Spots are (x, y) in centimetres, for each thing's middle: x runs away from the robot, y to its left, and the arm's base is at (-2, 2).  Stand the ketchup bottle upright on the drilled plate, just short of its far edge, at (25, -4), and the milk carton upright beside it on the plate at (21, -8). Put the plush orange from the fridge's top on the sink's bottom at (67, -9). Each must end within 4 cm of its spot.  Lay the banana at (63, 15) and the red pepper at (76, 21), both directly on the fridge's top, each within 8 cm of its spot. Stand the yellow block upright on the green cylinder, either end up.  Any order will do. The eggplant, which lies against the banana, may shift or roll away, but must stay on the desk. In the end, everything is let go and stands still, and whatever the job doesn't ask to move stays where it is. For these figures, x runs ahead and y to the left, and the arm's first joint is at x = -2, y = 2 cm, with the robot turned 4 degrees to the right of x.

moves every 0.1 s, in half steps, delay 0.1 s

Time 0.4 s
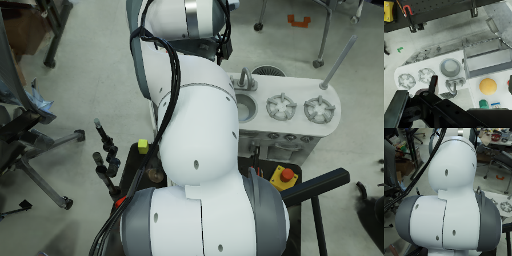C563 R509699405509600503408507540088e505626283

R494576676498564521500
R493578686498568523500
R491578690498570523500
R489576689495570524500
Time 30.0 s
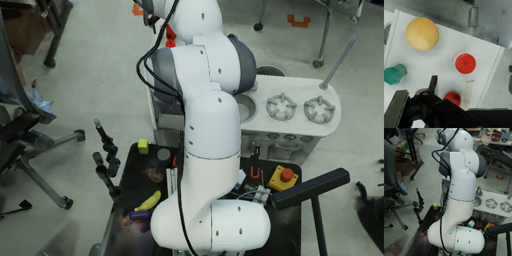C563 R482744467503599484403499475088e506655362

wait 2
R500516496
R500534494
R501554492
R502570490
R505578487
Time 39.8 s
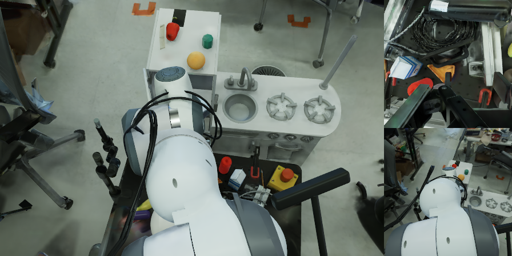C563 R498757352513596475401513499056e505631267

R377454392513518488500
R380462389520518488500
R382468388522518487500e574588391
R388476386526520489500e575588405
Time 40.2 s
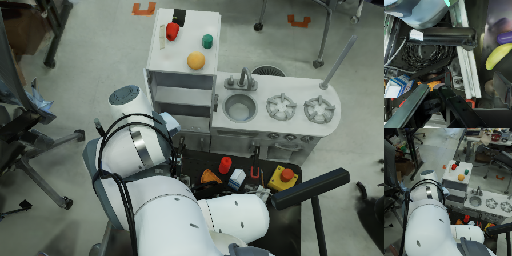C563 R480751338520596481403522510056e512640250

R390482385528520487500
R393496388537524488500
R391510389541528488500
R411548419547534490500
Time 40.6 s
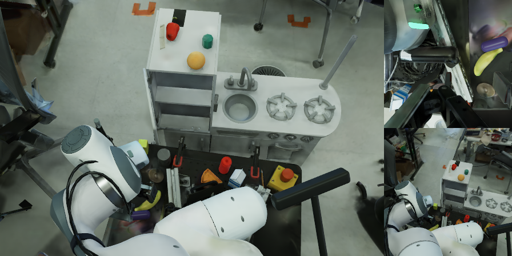C563 R466751325528596497408528526056e521649240

R432582448548538493500
R462606492544538498500
R484618520536536501500e412526472
R499622536528534504500e391518482
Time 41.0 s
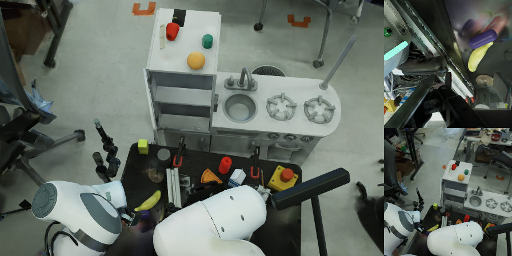C563 R459762320534592519416521550056e519656234

R507622543523532507500
R511622545522530511500
R509622542522528511500
R506610530517524511500
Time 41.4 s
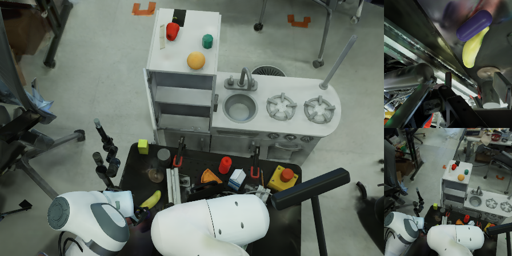C563 R463779331537588531425509566056e502661231

R500596522513520509500
R486566503505512510500
R475540493501506509500e470528495
R469520486496502509500e493520491
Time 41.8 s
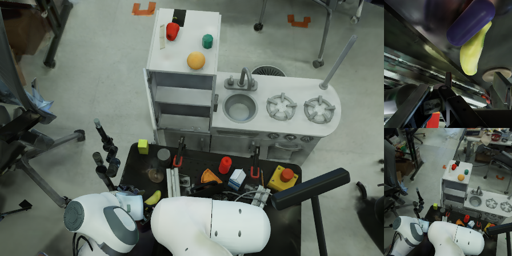C563 R468791337539585535432501573056e487665231

R468512483497498507500
R470512482497498507500
R472512483495498507500
R478508485496498505500
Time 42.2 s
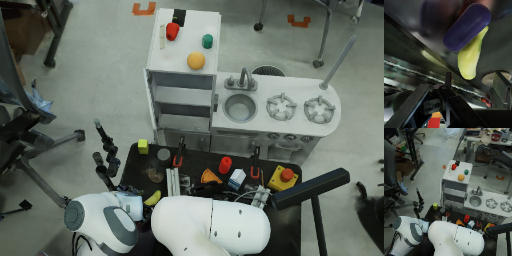C563 R466792336538586534433500574056e486667231

R487504491
R496502494
hold
hold
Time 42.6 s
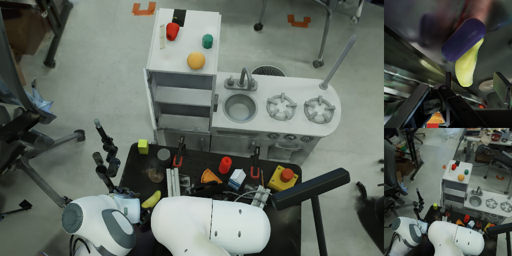C563 R463793335536587534432499574056e486668230

hold
hold
hold
hold
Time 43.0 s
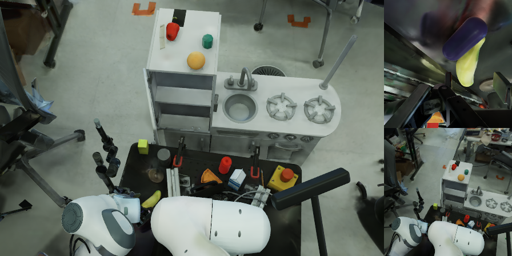C563 R464793335536587534432500574056e486668230

R501504503
R502510505
R506514507
R507518509500498500500
R508520514
R504520517e475522499
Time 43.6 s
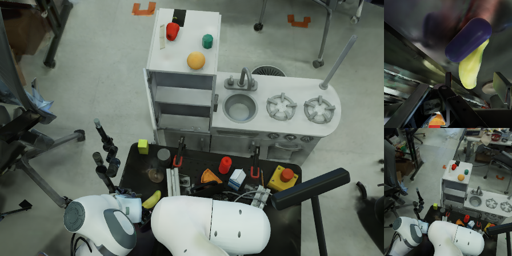C563 R465795335537587532433501574056e485669230

R502520518e475524499
R501518520
R501518520
R501518520
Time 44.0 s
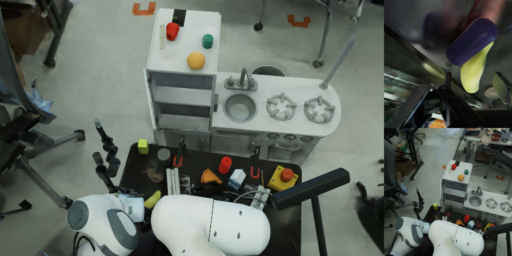C563 R466797335537587532432501574056e483672229

R501518520
R501520520
R501520520
R501520520
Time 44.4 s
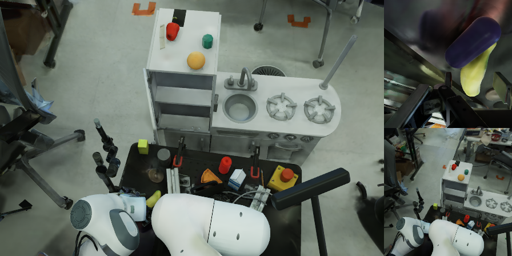C563 R467800337537587532432502574056e480674229

R499518519504496501500e478520502
R498512516504496501500e485516501
R497508514506496502500
R496504511506496500500
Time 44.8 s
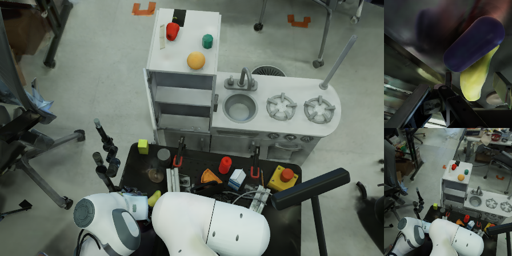C563 R468802338536587532432502573056e478676229

R496502509
R495500509
R495500509
R495500507
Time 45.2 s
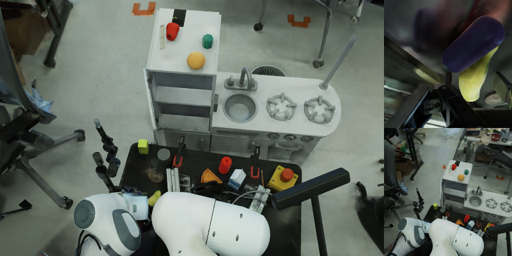C563 R468803338536587533431501573056e478678229

R499500504
hold
hold
hold
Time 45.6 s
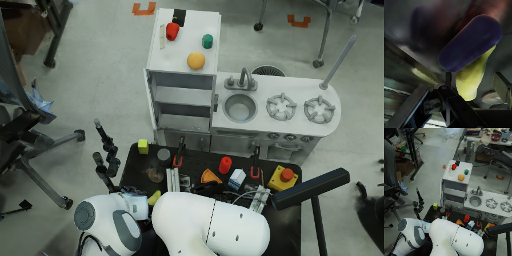C563 R468803339536587535430500572056e478678229

hold
hold
hold
hold
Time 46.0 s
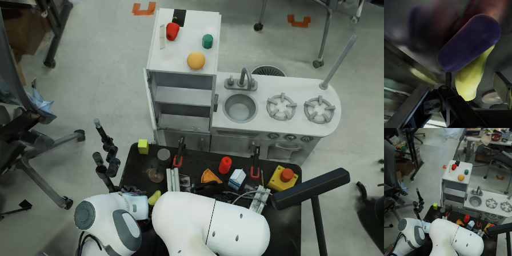C563 R468803340536587535431499572056e477678229

hold
R501500498498500499460
R501500498498500499460
R501498498498500499460
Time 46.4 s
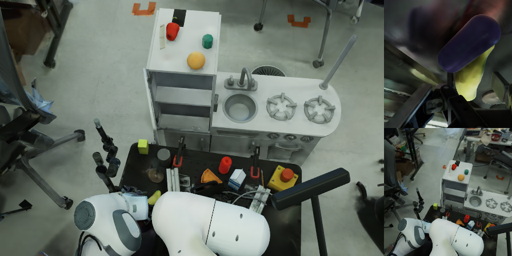C563 R467803339536587535431499572047e477678229

R501498498498500499460
R499498497498500499468
R501498498498500499473
R498478499498500499473
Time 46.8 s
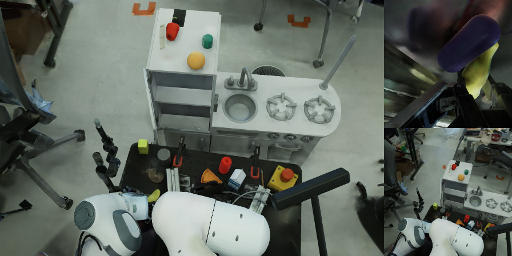C563 R467803340536587535431499572027e477678229

R496458500498500499474
R492428486500498500490
R495406468e620442482
R499396431499500502490
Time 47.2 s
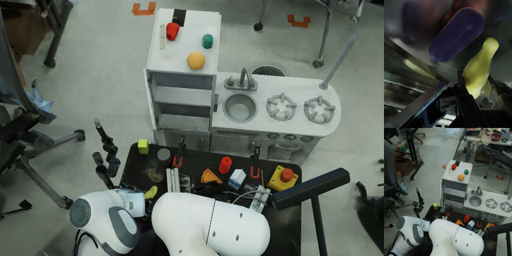C563 R465797341535586536430498572027e481675229

R503392405501500503490
R505392393
R508392391501498503490
R513386406491496501490
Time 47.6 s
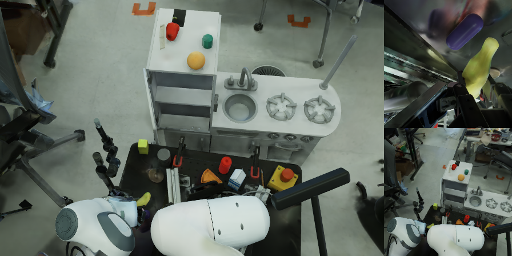C563 R462782329534587536430497571027e506667227

R515378422483496500490e682524517
R524368456465492502490e625524516
R527364480449490504490
R530374529439482515490
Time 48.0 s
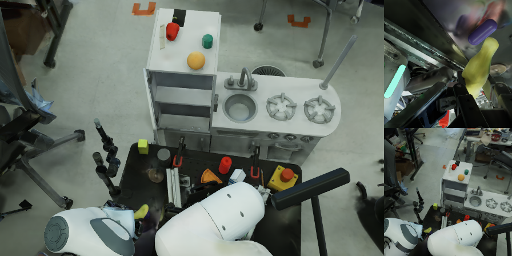C563 R463765317532590528428504569027e530664230

R529390565432478525490
R526422598436478533490
R524446616442480540490
R517466629450482541490e342362604
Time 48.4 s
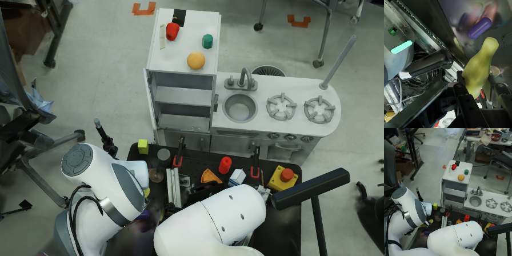C563 R466749328518598503421513560027e525659234

R506478635456484543490e356342657
R497486640461484539490
R491490645465486536490
R489494650471488530490
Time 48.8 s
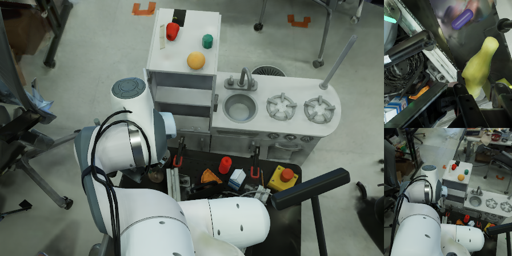C563 R470745349499599487416506554027e505642249

R489498657475490527490
R491502662482492519490
R492506664487494510490
R495508668496498500490
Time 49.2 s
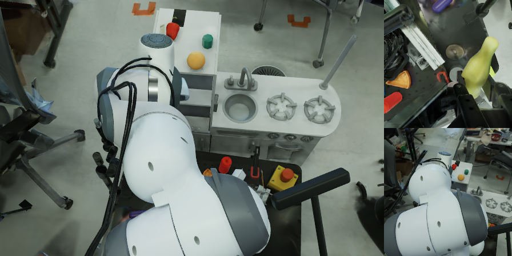C563 R472745373488597480415500552027e500627279

R496510670502500494490
R498514673510508485490
R498516673518512477490
R497518675525516469490
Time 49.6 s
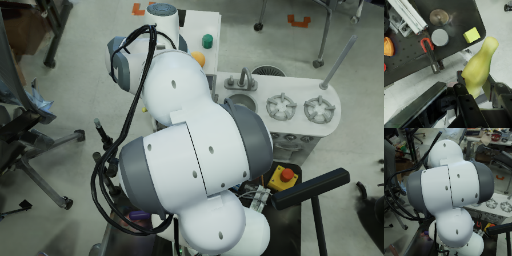C563 R476746399491598485416501555027e503625305

R497520675531518465490
R497520675535520464490
R498522677537520465490
R500522678539522466490
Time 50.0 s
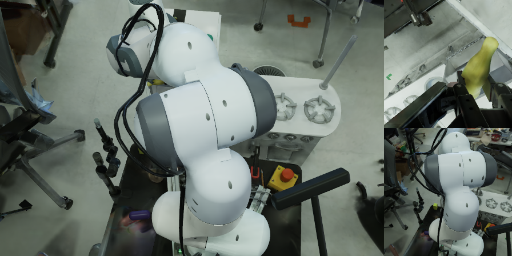C563 R479749425509600502423506563027e507628324

R499524680539522466490
R504536679540522468490
R506546678542520469490
R510576645533516476490
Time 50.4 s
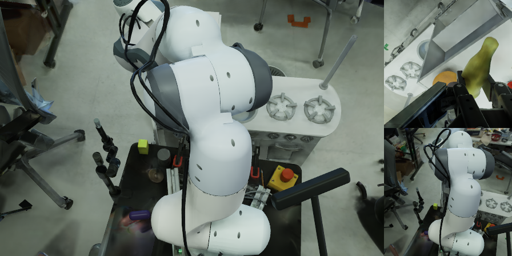C563 R483753451527594521432504573027e508636341

R511598616524510482490
R505596575515504489490
R499580547510502491490
R491552529507500494490
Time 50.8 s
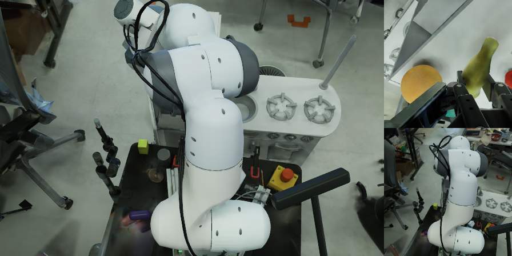C563 R487768466536589529437500578027e506647355

R485530518507498494490
R480506512504496495490
R479494509504496495490
R481494505503496497490
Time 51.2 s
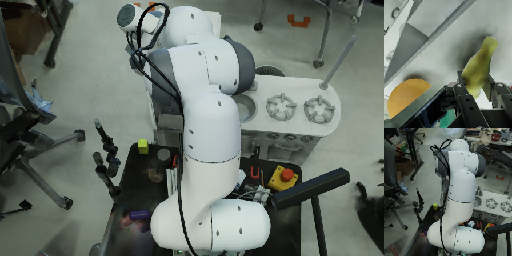C563 R488774468537588530438500578027e505652360

R483494504
R483494504
R484494502502496494490
R484494502
R489494502
